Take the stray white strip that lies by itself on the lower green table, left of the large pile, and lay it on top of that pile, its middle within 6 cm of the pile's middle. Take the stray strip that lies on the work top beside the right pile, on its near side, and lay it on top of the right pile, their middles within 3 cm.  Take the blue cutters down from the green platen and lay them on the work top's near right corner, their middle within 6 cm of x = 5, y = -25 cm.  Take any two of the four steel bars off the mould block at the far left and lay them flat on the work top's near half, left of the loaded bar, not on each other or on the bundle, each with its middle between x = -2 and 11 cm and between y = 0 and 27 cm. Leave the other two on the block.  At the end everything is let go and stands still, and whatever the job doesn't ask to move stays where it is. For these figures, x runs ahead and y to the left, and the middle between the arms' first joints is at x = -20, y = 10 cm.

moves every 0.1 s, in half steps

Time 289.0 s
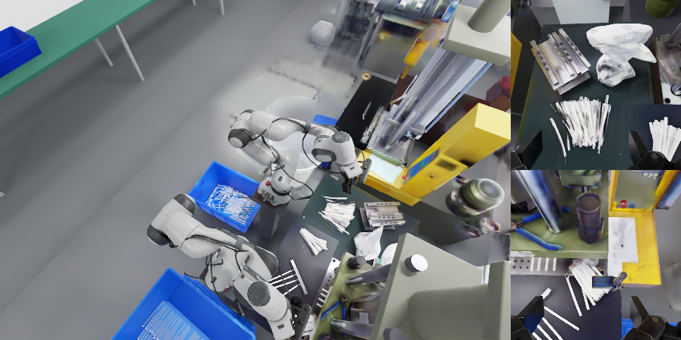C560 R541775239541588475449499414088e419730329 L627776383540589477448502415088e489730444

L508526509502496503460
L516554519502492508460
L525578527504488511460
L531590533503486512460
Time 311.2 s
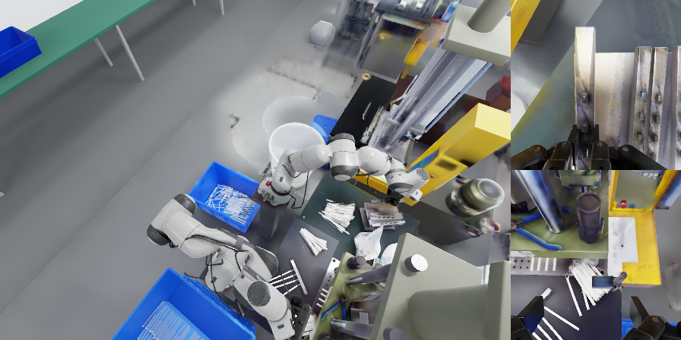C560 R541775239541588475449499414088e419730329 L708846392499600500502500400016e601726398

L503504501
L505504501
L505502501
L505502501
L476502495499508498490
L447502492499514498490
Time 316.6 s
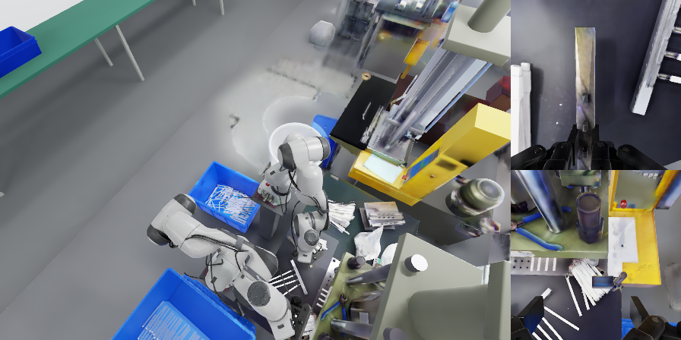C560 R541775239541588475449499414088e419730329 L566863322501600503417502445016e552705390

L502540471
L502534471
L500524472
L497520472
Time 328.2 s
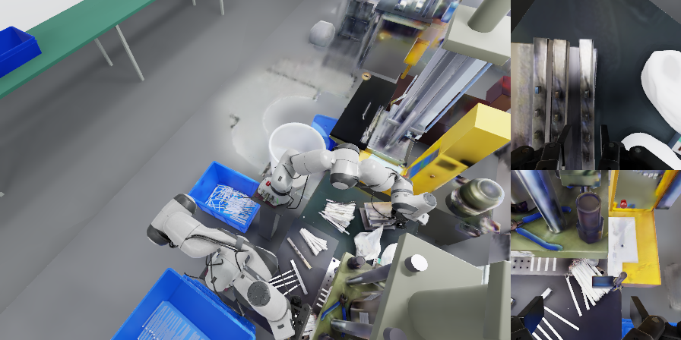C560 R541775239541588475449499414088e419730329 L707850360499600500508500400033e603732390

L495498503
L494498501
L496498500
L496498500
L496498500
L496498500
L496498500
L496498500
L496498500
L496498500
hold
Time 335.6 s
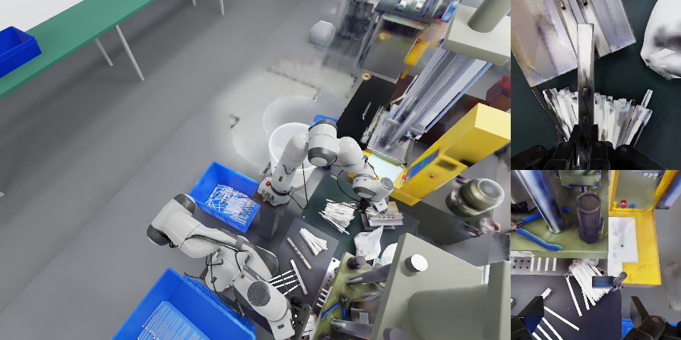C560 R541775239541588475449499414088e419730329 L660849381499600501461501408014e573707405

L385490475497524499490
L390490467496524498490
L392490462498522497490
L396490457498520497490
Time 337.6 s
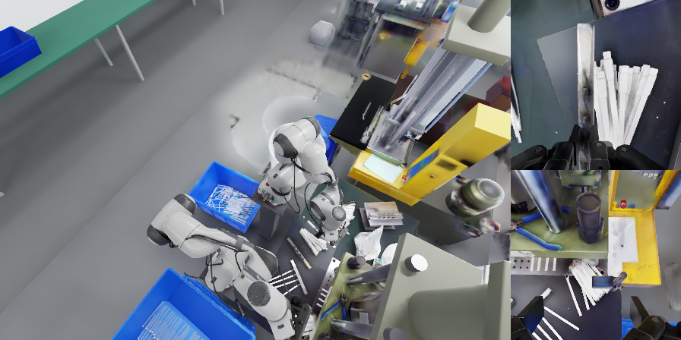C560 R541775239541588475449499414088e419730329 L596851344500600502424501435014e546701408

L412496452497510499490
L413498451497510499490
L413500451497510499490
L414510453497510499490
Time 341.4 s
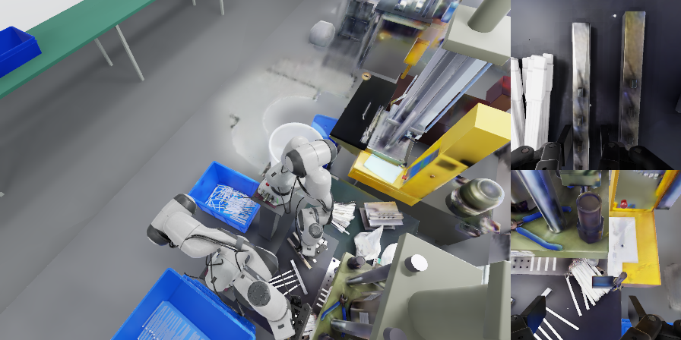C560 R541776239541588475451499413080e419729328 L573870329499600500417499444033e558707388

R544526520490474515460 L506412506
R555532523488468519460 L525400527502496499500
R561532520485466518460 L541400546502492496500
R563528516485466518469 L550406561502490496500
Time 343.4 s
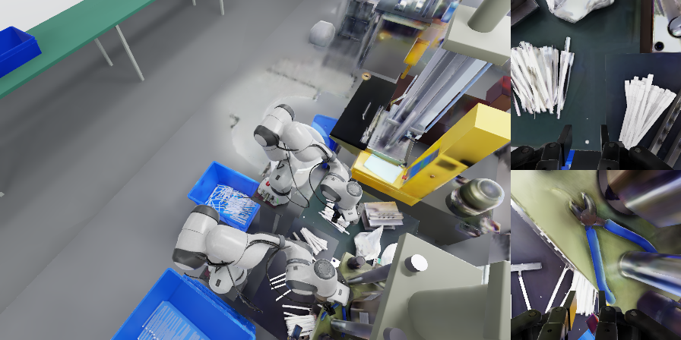C560 R577797254519594471530467410026e453704305 L613822359505600497447500415033e524705427

R549510504494484506500 L524468537502496503500
R546508503493484504500 L511480526
R543508502493484504500 L501490518
R541508503493484504500 L496494516505504504500
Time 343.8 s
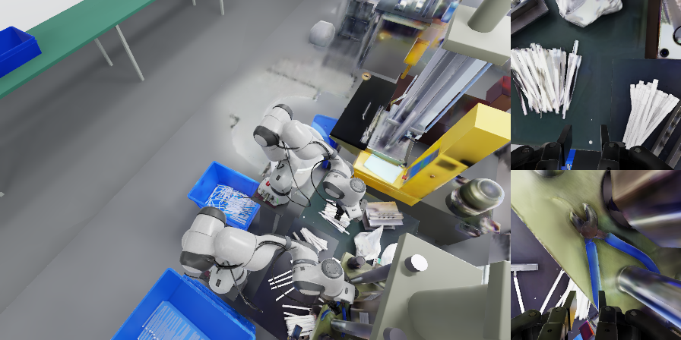C560 R581798253517594471536466413026e459702302 L616819362504600497449500414033e523705427

R540508504495486503500 L495494515505504504500
R540508504495486503500 L498494513
R537508504495488503500 L500496507
R537506504494488501500
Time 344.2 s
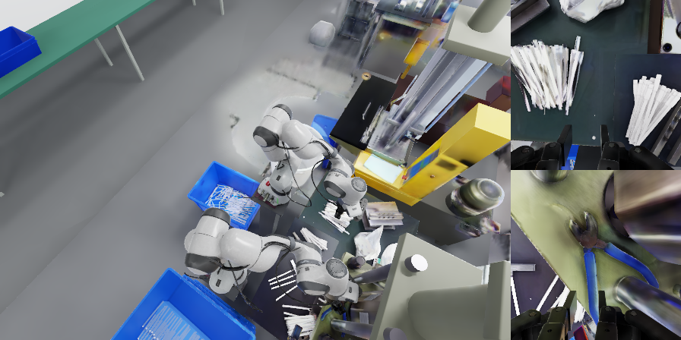C560 R584800253516594470540466415026e463702301 L616818363503600499448500414033e522705427

R535506505494488501500
R531504505496490500500
R525504506497492499500
R519502505497494499500
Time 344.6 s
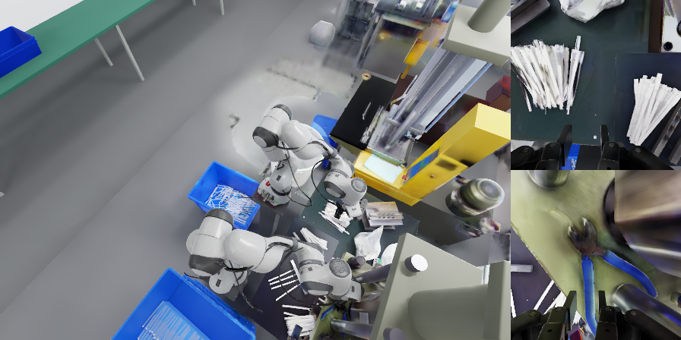C560 R587800253516594469543466416026e466701300 L616818363503600499448501415033e522705427

R517500506497494499500
R515500505496494498500
R513500506496494498500
R511500507
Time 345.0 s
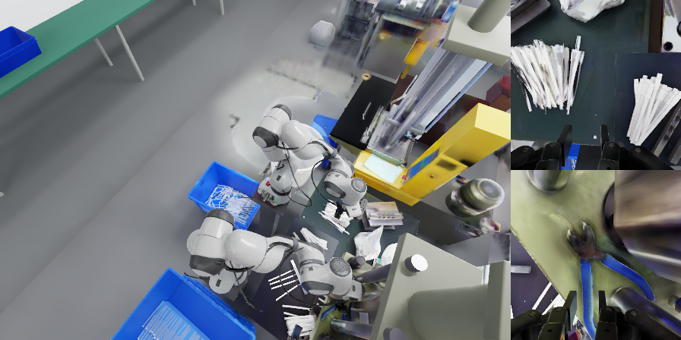C560 R588800253517593469544464418026e466701300 L616818363503600499448501415033e522705427

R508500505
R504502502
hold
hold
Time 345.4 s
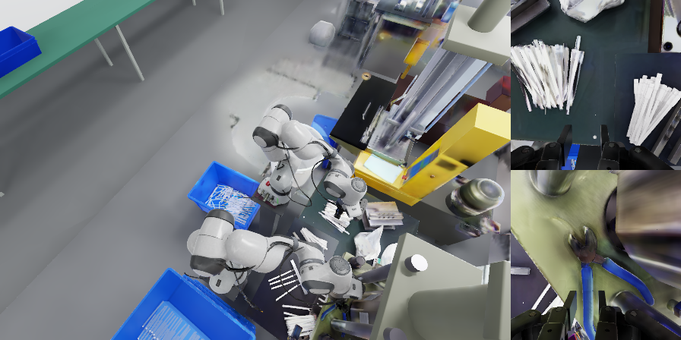C560 R589800254518593468545464418026e467701300 L616818363503600499448501415033e522705427

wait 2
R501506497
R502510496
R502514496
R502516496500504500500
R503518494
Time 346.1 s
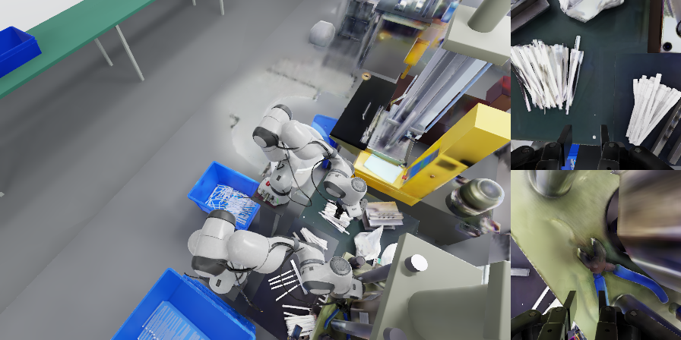C560 R590802254518593468545464419026e468701299 L615818363503600499448501415033e522705427

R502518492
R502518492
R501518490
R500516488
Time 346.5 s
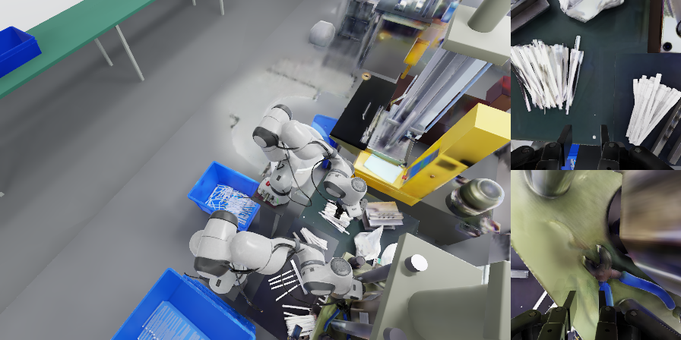C560 R590804254517593468545464418026e470701299 L615818363503600499448501415033e522705427

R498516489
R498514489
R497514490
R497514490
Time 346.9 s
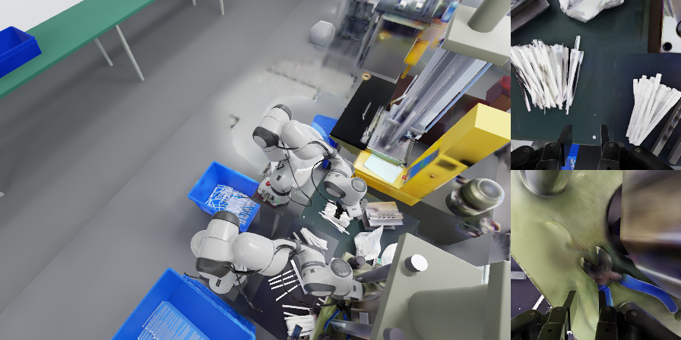C560 R591806253517593468545464418026e472701298 L615818363503600499448501415033e522705427

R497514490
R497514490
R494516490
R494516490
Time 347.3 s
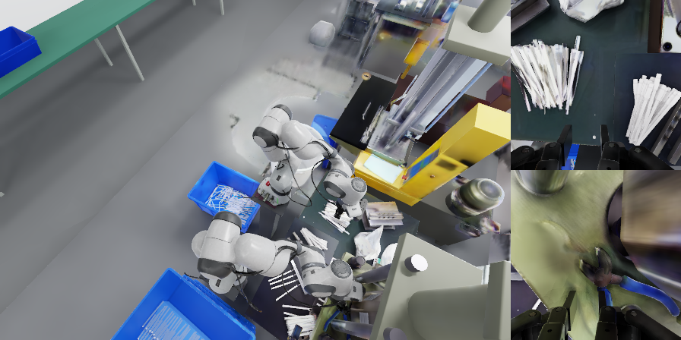C560 R591808252517593468545464418026e473701297 L615818363503600499448501415033e522705427

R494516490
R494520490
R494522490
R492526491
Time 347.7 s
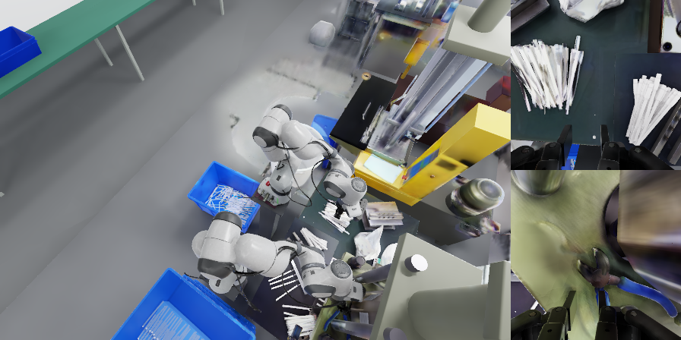C560 R592808252518593468545463419026e473701297 L615818363503600499448501415033e522705427

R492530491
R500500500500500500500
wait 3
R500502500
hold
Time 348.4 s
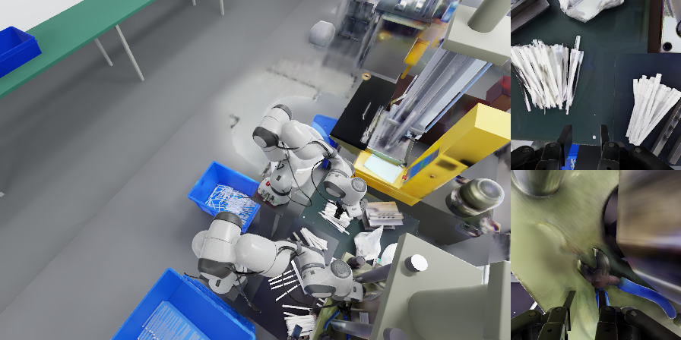C560 R592808252518593468545463419026e473701297 L615818363503600499448501415033e522705427

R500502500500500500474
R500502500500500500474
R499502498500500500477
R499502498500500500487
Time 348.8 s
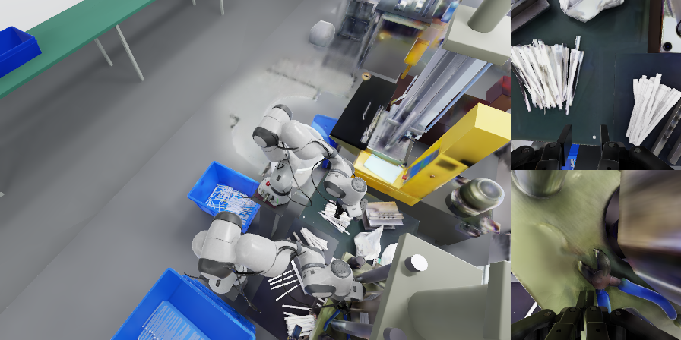C560 R592808252518593468545463419002e473701297 L615818363503600499448501415033e522705427

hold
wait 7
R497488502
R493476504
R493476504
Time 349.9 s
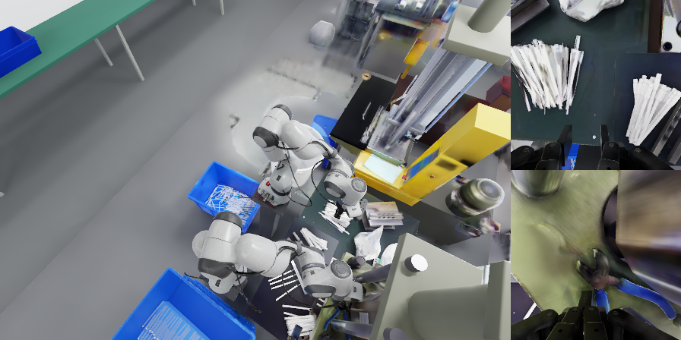C560 R592807252519593468545462419000e473701297 L615818363503600499448501415033e522705427

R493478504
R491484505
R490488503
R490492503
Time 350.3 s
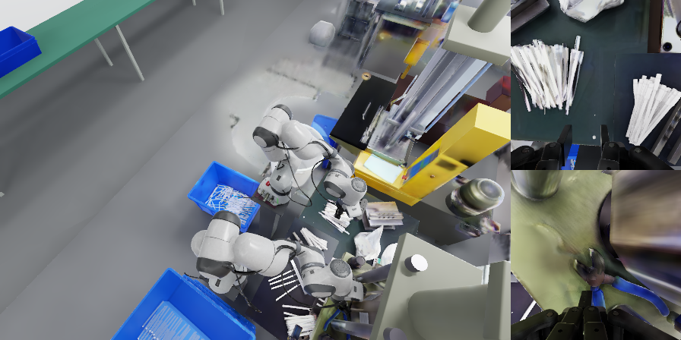C560 R592805251520592467545462419000e472701298 L616818363503600499448501415033e522705427

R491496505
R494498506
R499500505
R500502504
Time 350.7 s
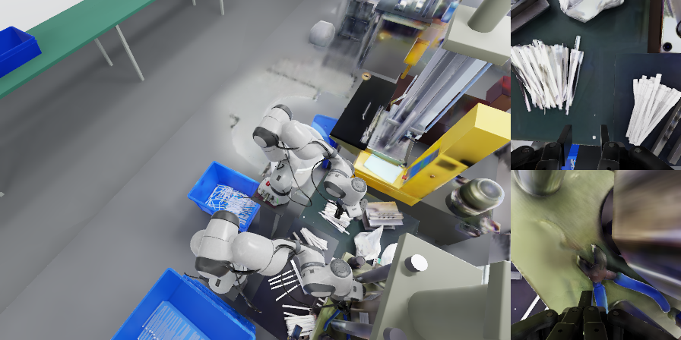C560 R591805252519593467545462419000e471701298 L616818363503600499448501415033e522705426

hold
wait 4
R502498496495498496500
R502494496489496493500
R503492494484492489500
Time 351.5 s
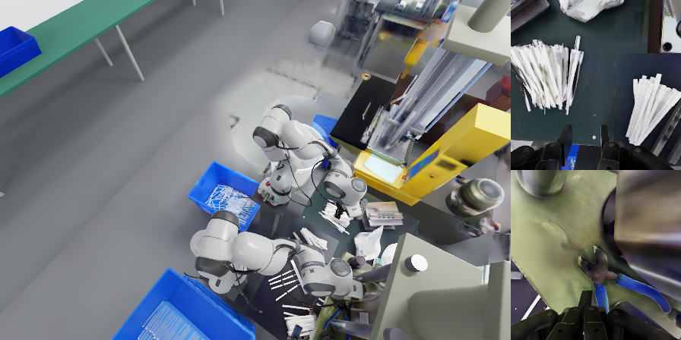C560 R591805252519593467546462419000e471701298 L616819363503600499448501415033e522705426

R505490492479490484500
R503492489478492483500
R501494486477492481500
R502494480477492481500
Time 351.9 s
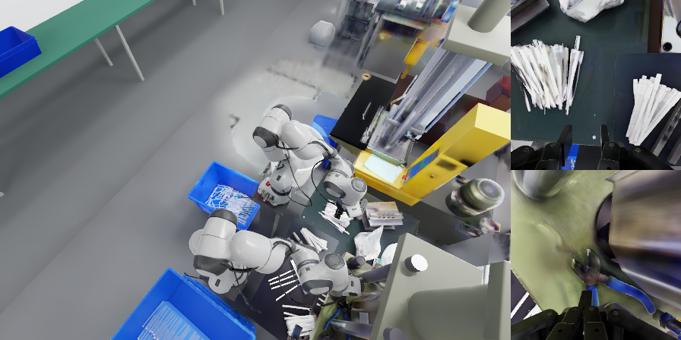C560 R593803251525588459547452426000e469701300 L616819363503600499448501415033e522705426

R504496475477490481500
R505500474480490482500
R506502475481492483500
R506504478484492484500
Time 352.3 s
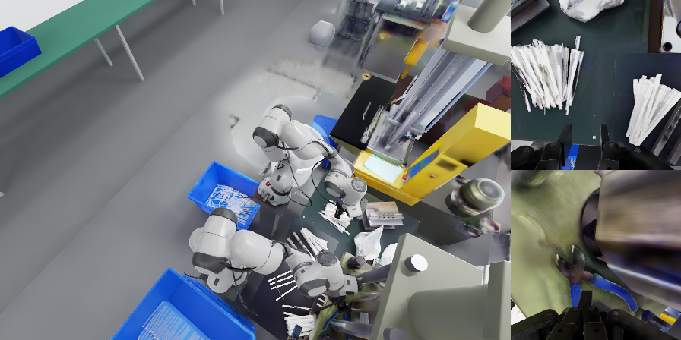C560 R594802247532582452547442433000e469701301 L616819363503600499448501415033e522705426

R505504488490494487500
R505506492491494489500
R507506491491494489500
R508508490490492487500
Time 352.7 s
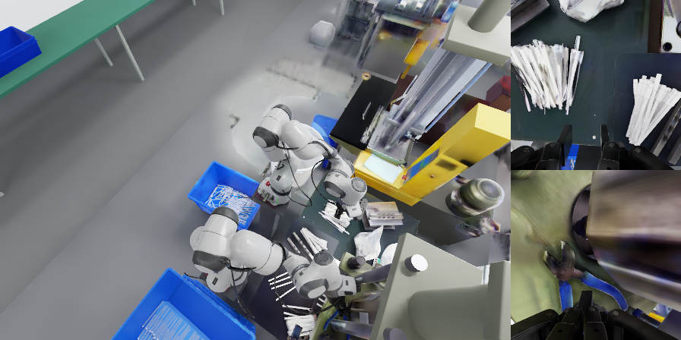C560 R595801244536578448546437437000e470701302 L616819363503600499448501415033e522705426

R508510490493492488500
R505512497497494490500
R505514504498496492500
R505514509500496493500
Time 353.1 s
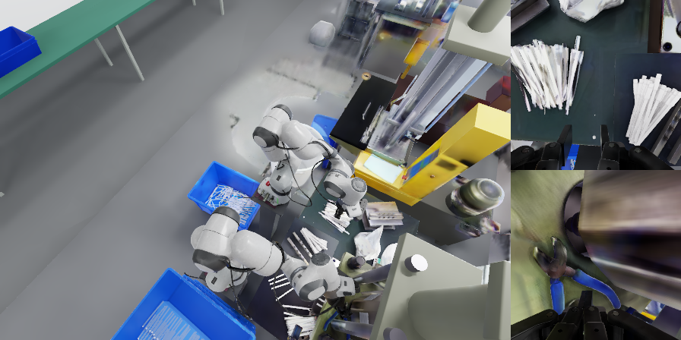C560 R595801242538575446545434440000e470701303 L616819363503600499448501415033e522705426

R504514511501496495500
R503514510501496495500
R502514508501496495500
R502514508502496496500
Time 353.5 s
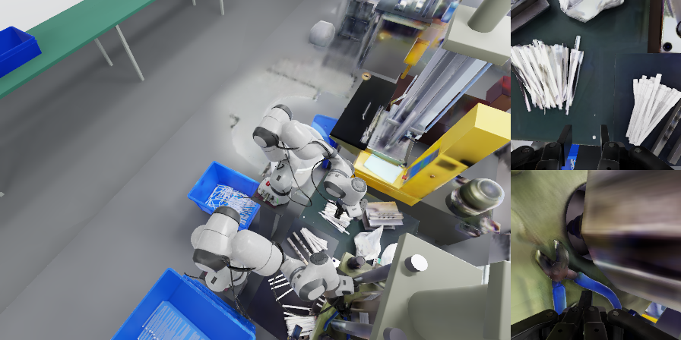C560 R596802243540575446545433441000e470701303 L616819363503600499448501415033e522705427

R500510504
R501504502
hold
hold
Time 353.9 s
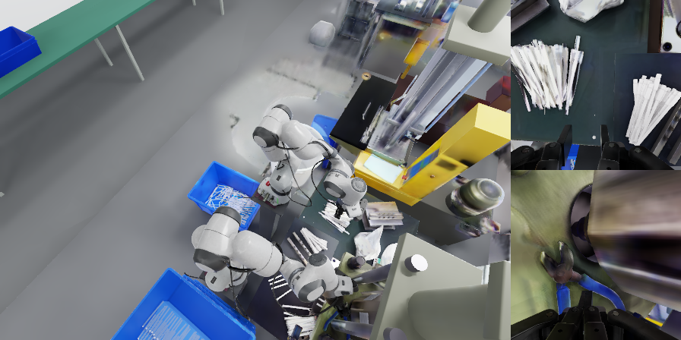C560 R596803243541575447545434440000e471701303 L616819363503600499448501415033e522705427

hold
R502504499
R502510499
R502514499
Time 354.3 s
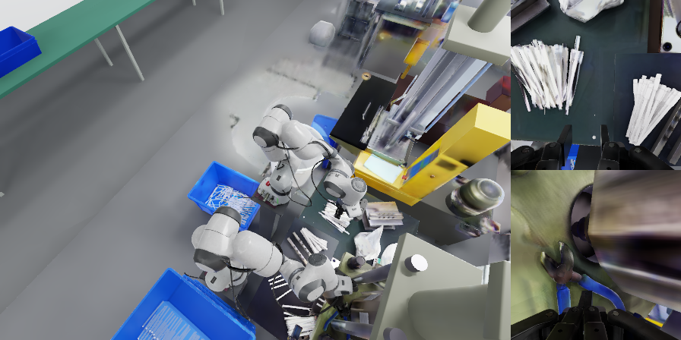C560 R596803243541574447545433441000e471701303 L616819363503600499448501415033e522705427

R500518500
R500518500
R500514500
R501510502
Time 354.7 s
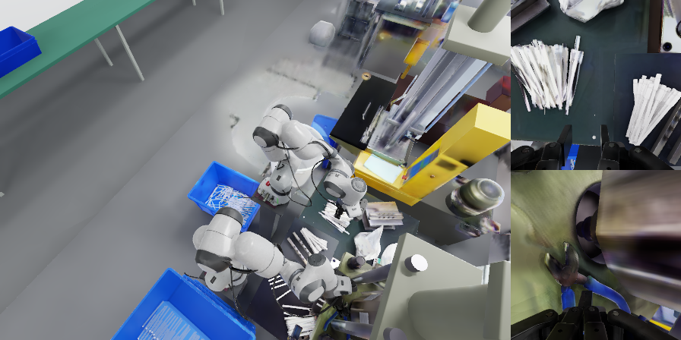C560 R596806243541575447545433440000e472701302 L616819363503600499448501415033e522705427

R500506504
R500504507500498500500
R499502510500496500500
R497502515500494500500
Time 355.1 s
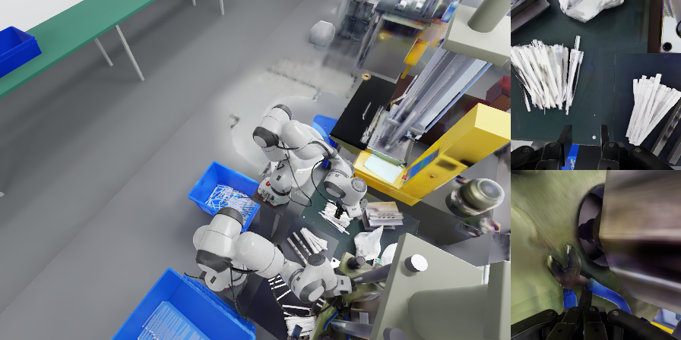C560 R596806244541575448545433441000e473701302 L616819363503600499448501415033e522705427

R495502519
R492502518
R490502522498494501500
R489502525498494501500
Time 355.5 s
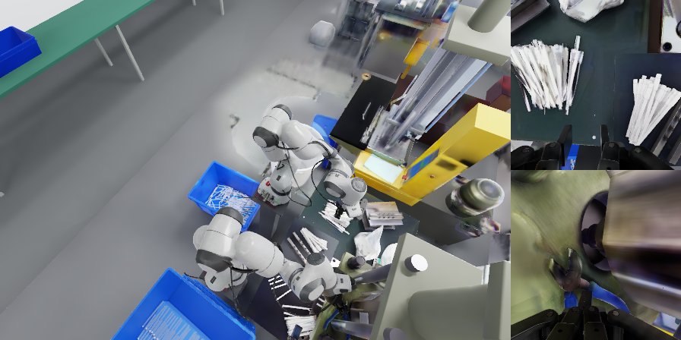C560 R597806246543574448546433442000e473701302 L615819363503600499448501415033e522705427

R487502526500492500500
R487504529500492500500
R487504529501492502500
R487504529499492503500
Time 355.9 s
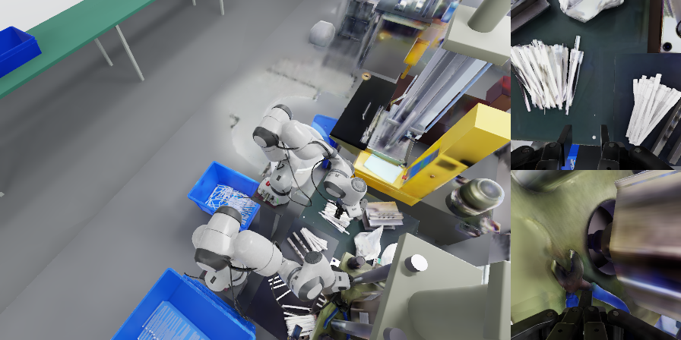C560 R597806248545574450547433443000e471701303 L615819363503600499448501415033e522705427

R488504530499492503500
R489504532499492503500
R489504532499492503500
R490506534499490503500
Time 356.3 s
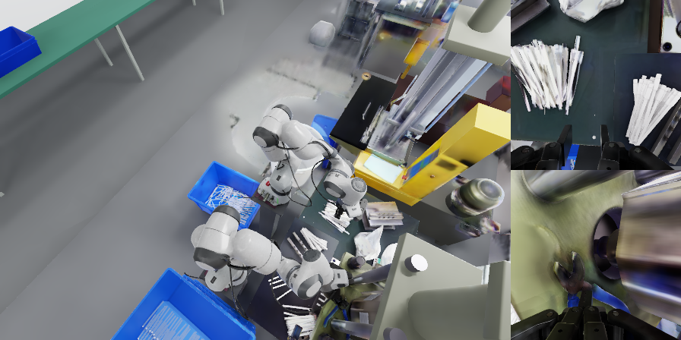C560 R597806251546574451548432444000e470701304 L615819363503600499448501415033e522705427

R491506533500490504500
R490506527500492504500
R490506527500492504500
R490506527500494504500
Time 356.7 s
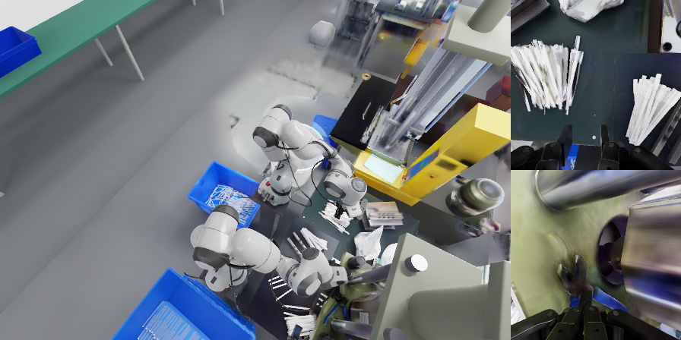C560 R597805253548574452550432446000e470701304 L615819363503600499448501415033e522705427

R491506524500494504500
R490506522500494504500
R490506518
R489506513
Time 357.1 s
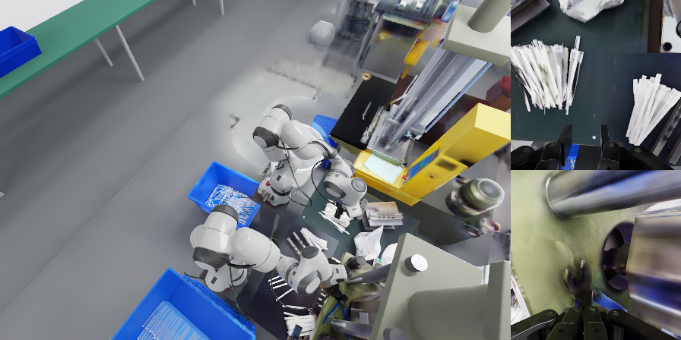C560 R597806256548574453552433447000e469701304 L615819363503600499448501415033e522705427

R489504509
R490502506
R490502506
R490502506
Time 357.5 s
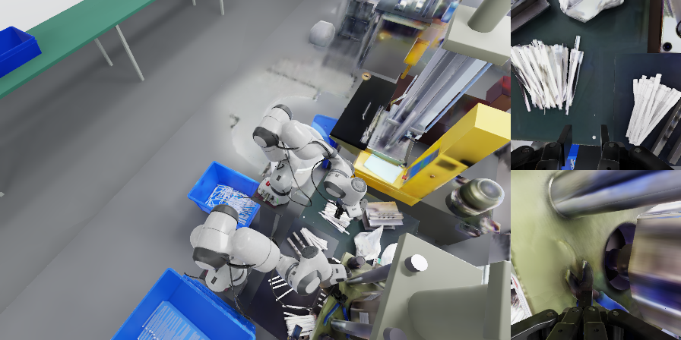C560 R597806256548574453552433448000e469701304 L615819363503600499448501415033e522705427

R490502506
R491502505
R492502502
R496500500
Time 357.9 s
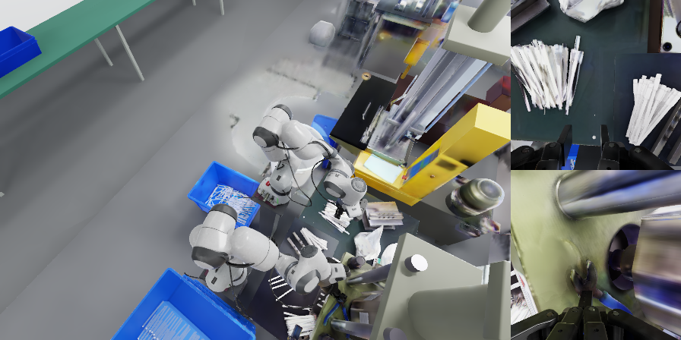C560 R596806257548574454553433448000e468702305 L615819363503600499448501415033e522705427

R496500498
R498500497
R500500496
R501498495
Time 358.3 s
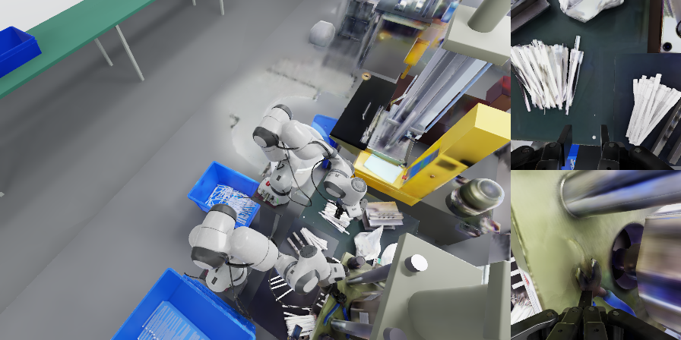C560 R595807257548575454553434448000e468702305 L615819363503600499448501415033e522705427

R504496495
R504494495
R505494497
R505494497
R505494497
R505494497
R505496497
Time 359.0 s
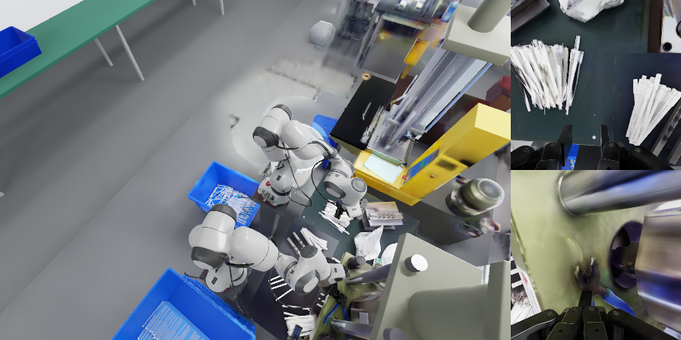C560 R595807257547575453553434448000e468702305 L615819363503600499448501415033e522705427

R504498500
hold
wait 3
R502496499
R502490499
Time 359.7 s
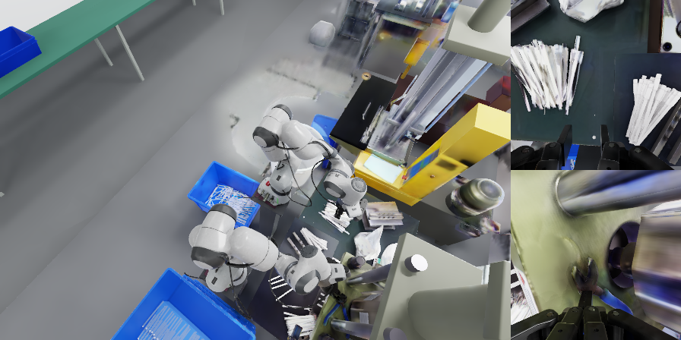C560 R596806256548574453553433448000e468702305 L615819363503600499448501415033e522705427

R502488499
R500488493503502501500
R498490489504502502500
R496492486505502504500
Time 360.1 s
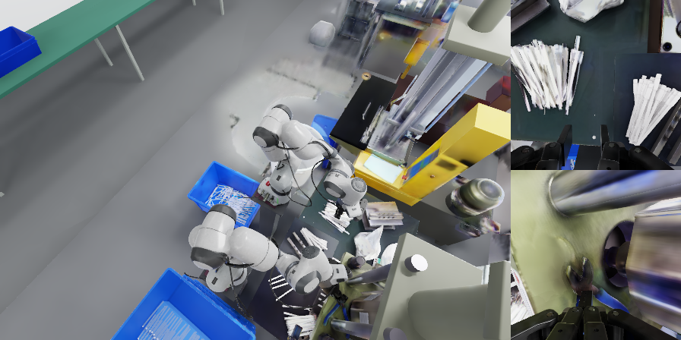C560 R596805255547575454553434447000e467702304 L615819363503600499448501415033e522705427

R497494483505502504500
R497496483506502506500
R498498485506502506500
R501500486508500505500
